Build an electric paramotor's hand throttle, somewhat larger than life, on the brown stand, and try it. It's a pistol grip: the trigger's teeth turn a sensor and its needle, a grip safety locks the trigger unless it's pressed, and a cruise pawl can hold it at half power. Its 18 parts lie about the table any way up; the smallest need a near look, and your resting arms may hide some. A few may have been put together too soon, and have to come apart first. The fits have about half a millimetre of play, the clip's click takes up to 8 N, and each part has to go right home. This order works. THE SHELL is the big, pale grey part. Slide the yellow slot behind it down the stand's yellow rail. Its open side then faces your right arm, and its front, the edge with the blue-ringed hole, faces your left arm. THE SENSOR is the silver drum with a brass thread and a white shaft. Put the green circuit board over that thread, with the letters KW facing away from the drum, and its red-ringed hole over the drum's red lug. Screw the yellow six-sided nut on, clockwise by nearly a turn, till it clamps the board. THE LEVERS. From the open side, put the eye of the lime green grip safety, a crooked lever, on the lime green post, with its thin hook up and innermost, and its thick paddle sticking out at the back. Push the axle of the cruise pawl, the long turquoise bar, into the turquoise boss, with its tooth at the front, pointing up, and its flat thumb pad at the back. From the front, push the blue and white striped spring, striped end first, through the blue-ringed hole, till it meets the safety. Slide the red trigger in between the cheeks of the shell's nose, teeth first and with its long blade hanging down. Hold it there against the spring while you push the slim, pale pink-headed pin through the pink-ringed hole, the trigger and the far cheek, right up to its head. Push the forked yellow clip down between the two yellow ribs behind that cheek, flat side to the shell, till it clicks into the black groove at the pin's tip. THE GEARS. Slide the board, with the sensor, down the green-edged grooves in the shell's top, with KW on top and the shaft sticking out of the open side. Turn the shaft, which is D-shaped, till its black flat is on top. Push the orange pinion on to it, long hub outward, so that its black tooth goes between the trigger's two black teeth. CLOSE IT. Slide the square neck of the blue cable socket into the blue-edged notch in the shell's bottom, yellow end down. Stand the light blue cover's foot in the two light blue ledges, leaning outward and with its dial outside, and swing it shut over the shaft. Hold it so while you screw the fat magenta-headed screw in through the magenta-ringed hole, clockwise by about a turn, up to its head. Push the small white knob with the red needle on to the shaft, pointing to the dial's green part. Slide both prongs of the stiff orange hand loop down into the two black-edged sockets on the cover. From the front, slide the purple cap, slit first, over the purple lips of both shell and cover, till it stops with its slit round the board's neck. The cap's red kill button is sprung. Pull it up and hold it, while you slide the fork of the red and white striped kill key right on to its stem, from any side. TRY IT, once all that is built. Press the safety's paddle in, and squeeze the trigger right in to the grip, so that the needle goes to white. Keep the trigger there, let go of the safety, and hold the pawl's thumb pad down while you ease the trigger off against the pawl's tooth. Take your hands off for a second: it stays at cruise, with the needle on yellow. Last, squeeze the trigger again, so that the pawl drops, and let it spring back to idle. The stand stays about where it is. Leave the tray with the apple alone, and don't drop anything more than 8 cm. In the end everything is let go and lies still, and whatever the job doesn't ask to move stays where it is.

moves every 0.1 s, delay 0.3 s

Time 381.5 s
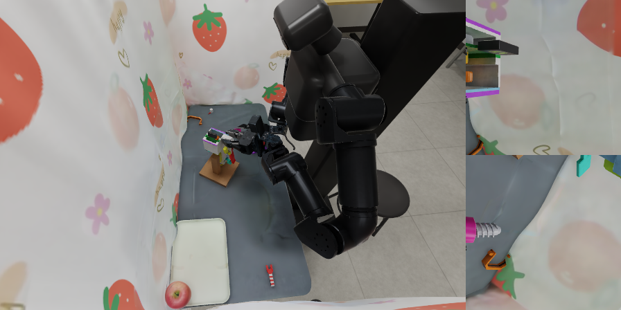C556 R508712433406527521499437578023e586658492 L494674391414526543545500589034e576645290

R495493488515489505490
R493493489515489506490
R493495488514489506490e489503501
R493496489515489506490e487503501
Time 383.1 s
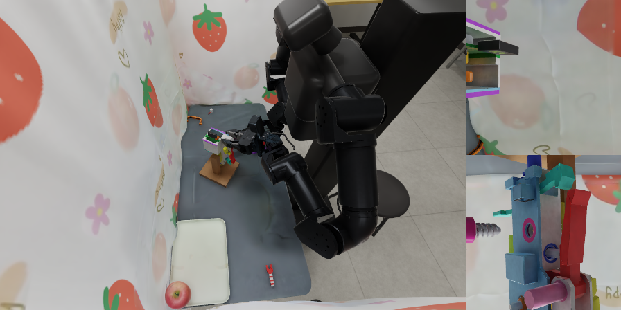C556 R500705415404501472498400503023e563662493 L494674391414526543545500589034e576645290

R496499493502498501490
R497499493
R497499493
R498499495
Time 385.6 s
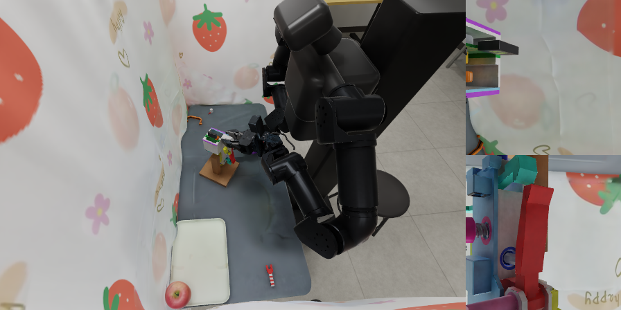C556 R495705404405500469500400500023e559665486 L494674391414526543545500589034e576645290

hold
R500500501
hold
hold
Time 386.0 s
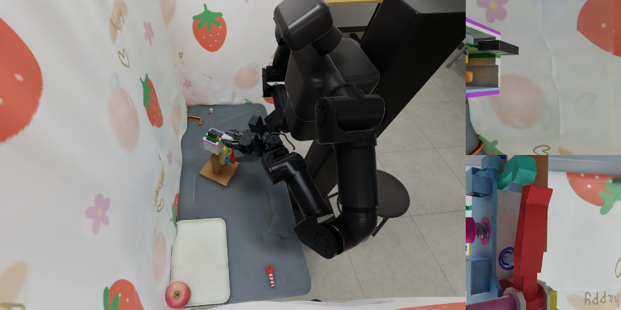C556 R495705404405500469501400499023e559665485 L494674391414526543545500589034e576645290

hold
R501500500500500500514
R501500500500500500506
R500500500500495500500
R500500500501489500500
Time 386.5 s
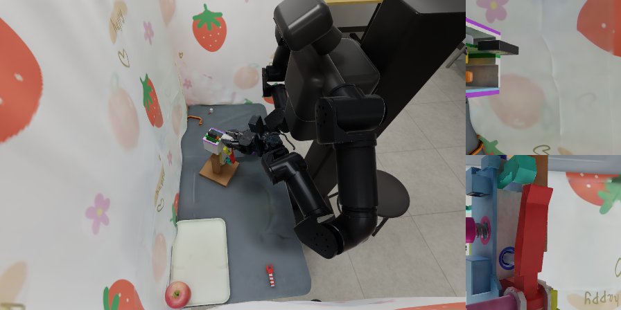C556 R495705404405500468500400500023e558665486 L494674391414526543545500589034e576645290

R498500503501487501500
R498499503501487501500
R498499502501487500500
R498499502501486500500
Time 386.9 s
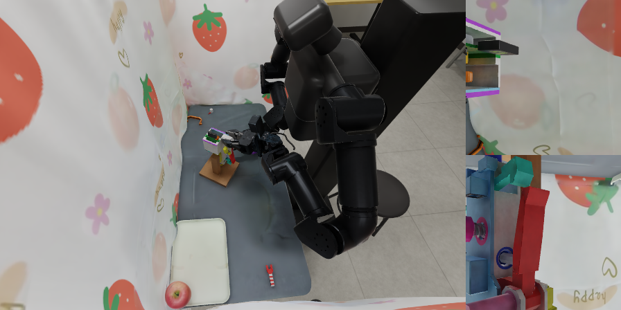C556 R495705404409500459500400500029e556663490 L494674391414526543545500589034e576645290

R497499502501486501500
R496499503501487501500
R496499502501487501500
R497499502501487501500
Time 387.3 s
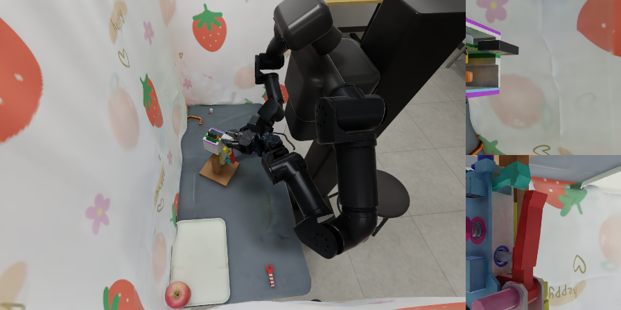C556 R496705404419500442499400500029e549657500 L494674391414526543545500589034e576645290

R496500503501487501500
R496500503501487501500
R496500503501487501500
R496499502501487501500
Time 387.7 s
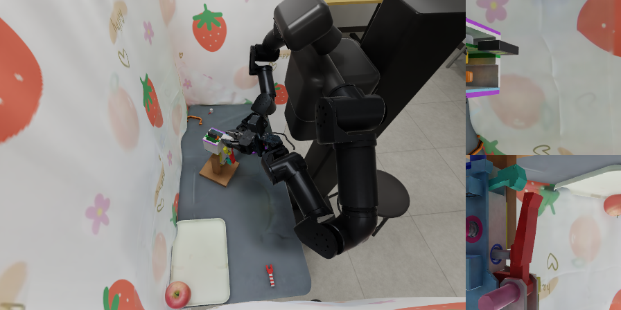C556 R496704404432500427499400500029e543650506 L494674391414526543545500589034e576645290

R495499502501487502500
R495499502501487502500
R495500502501493501500
R495500502
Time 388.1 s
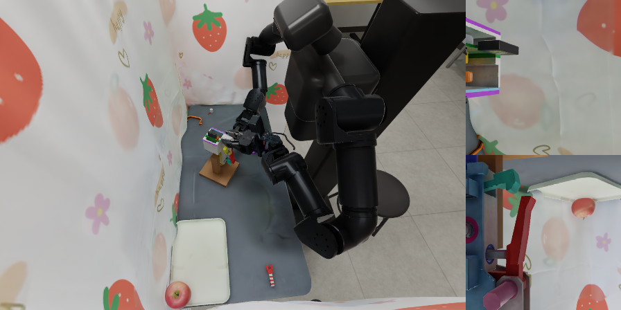C556 R496704404448500415499400500029e538645510 L494674391414526543545500589034e576645290

hold
hold
R500501500500500500472
R500501500500500500472
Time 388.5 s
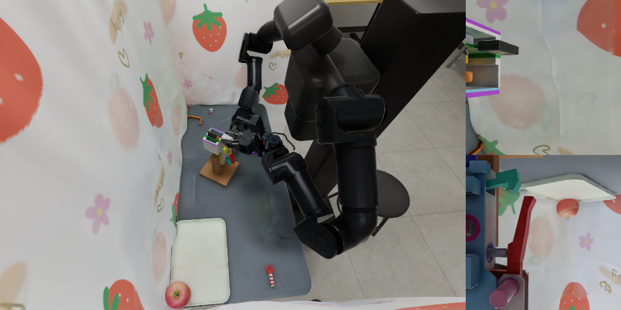C556 R495704404455500411501400499029e535642510 L494674391414526543545500589034e576645290

R500501500500500500478
R500501500500500500478
R500500500500500500478
hold
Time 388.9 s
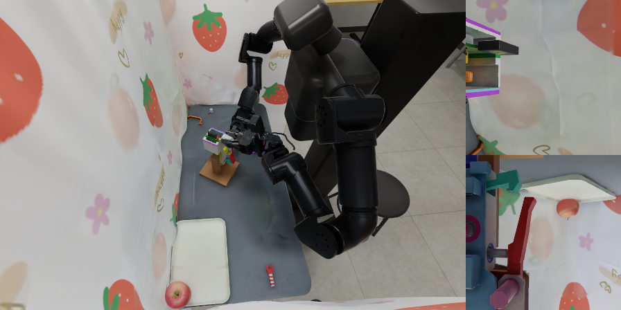C556 R495704404455500411501400499023e535642510 L494674391414526543545500589034e576645290

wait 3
R500500500500501500490
R500500500500502500490
R501500500500503500490
R501500499500503500490
R501500499500503500490
R501500499500503500490
R501500500500503500490
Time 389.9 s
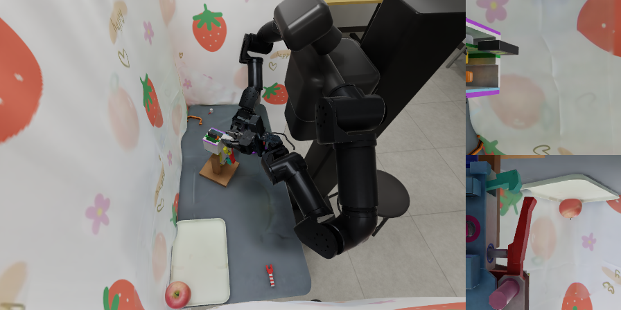C556 R495704404453500412501400499023e535643510 L494674391414526543545500589034e576645290

R501500500500503500490
R501500499500504500490
R501500499500504500490
R501500499499503500490
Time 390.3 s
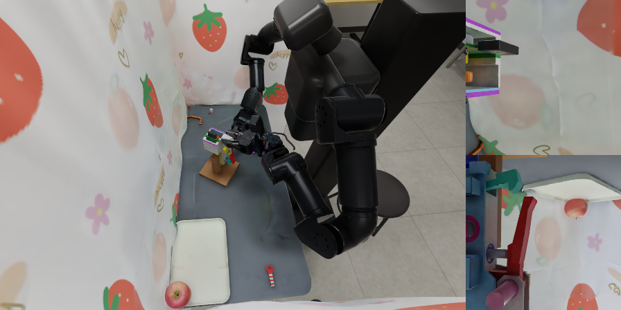C556 R495704404450500414501400499023e536644510 L494674391414526543545500589034e576645290

R501500500499503500490
R502500500500503500490
R502500500500503500490
R501500499
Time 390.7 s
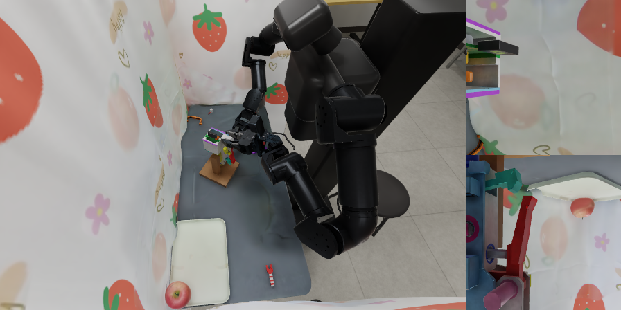C556 R495704404446500416501400500023e538645509 L494674391414526543545500589034e576645290

R500500498
R499500497
R499500497
R500500500
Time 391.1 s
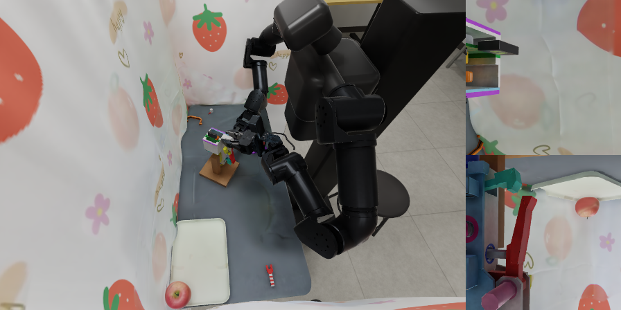C556 R496704403444500417501400500023e539646509 L494674391414526543545500589034e576645290

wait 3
Re514504502
Re529508503
Re536510502
Re537511499
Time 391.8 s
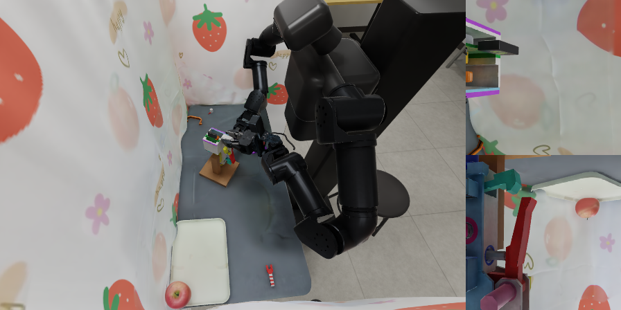C556 R496705403444500417501400499023e540647509 L494674391414526543545500589034e576645290

Re537511496
Re537511493
Re536511490
Re536510487
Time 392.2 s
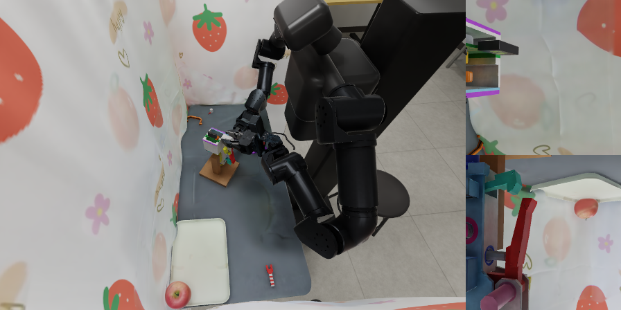C556 R495705403444500417502400499023e552650509 L494674391414526543545500589034e576645290

Re535510485
hold
hold
hold
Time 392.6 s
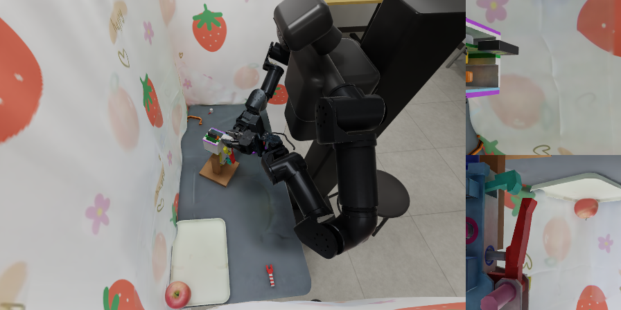C556 R495705403444500417502400499023e565654506 L494674391414526543545500589034e576645290

hold
hold
hold
R500500499497500493490
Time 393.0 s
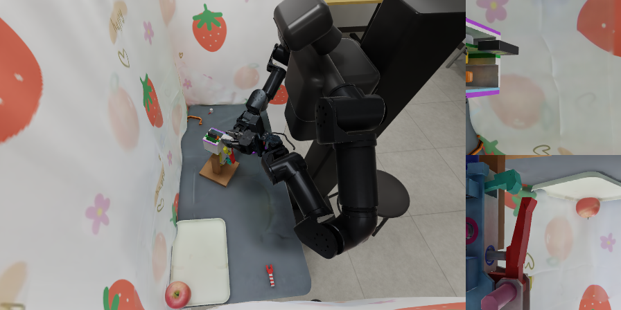C556 R496705403443500418501400500023e569655504 L494674391414526543545500589034e576645290

R500499499493500485490
R501498501492499484490
R504498504491499485490
R503498504491499485490
R500499500492499484490
R498499497492500483490
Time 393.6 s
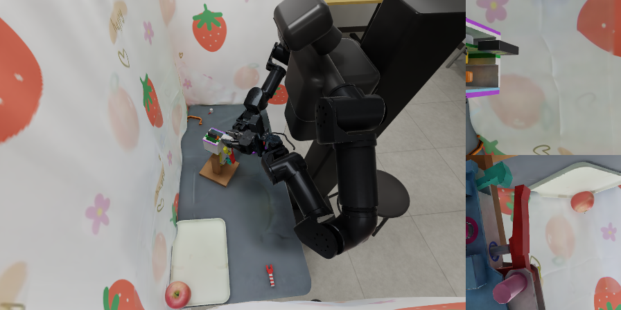C556 R496705404443503418481402510023e569654505 L494674391414526543545500589034e576645290

R498499497492500484490
R499499498492499484490
R499498499492499484490
R501497503491500485490
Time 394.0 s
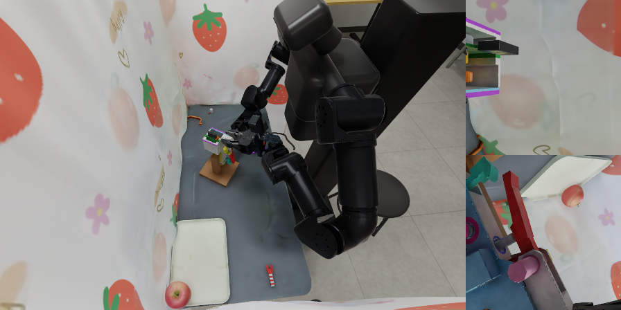C556 R495704404445507417457413522023e568654506 L494674391414526543545500589034e576645290

R504496506490501486490
R503496505490500486490
R500497501491499485490
R498498498491499485490
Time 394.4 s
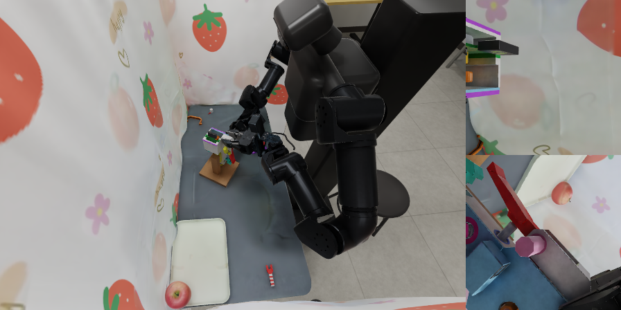C556 R495704404446509416437429532023e567653506 L494674391414526543545500589034e576645290

R498497497491500485490
R498497498491500484490
R499497498491499484490
R499497499491500485490
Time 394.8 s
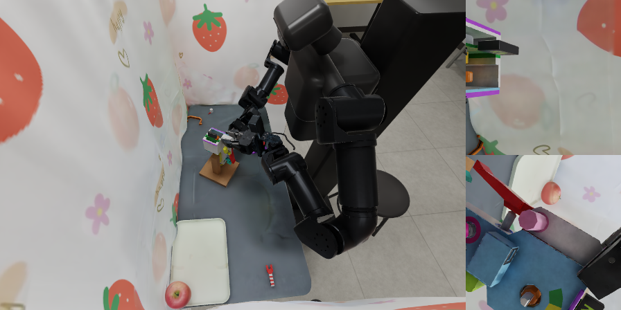C556 R495704404449511415422452540023e567653507 L494674391414526543545500589034e576645290

R499497499491500486490
R499497499490500485490
R499497500490500485490
R499497500491500485490
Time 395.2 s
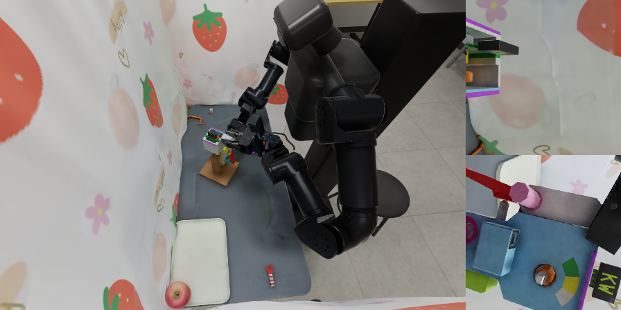C556 R495704404453513413413479544023e566654506 L494674391414526543545500589034e576645290

R499496500491500485490
R499495501491500485490
R499495502491500486490
R499495502491500486490
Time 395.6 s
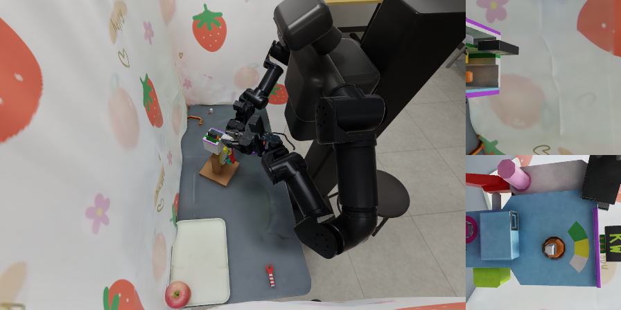C556 R494704404457513411411507545023e566654506 L494674391414526543545500589034e576645290

R498496500491501486490
R498495499491501486490
R497495499491501485490
R497495499490501486490
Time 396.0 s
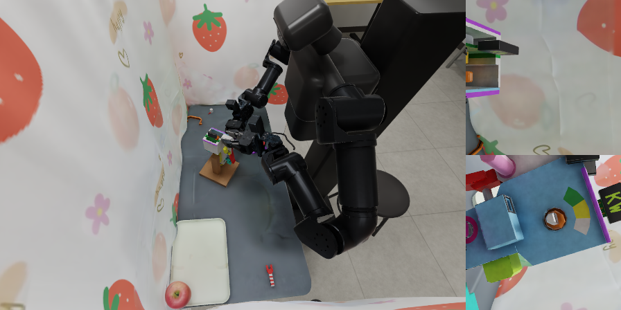C556 R494704404460513409416535542023e565653507 L494674391414526543545500589034e576645290

R497494500490501486490
R497495500490501486490
R496495500491502486490
R496495500491502486490
